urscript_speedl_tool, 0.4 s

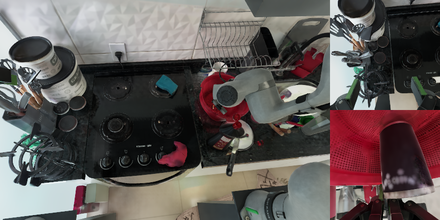R 405 665 485, 54 64 54, -64 -10 76, 10. L -375 322 239, -5 87 48, 100 1 7, 91. Camera 790, 4 88 48, 100 -5 0

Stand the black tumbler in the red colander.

speedl(in_tool([0.000, -0.001, 0.000, 0.00, 0.00, 0.00]), a=5) # right
rq_move(255) # right
speedl(in_tool([0.000, 0.000, 0.000, 0.00, 0.00, 0.00]), a=5) # left
rq_move(0) # left
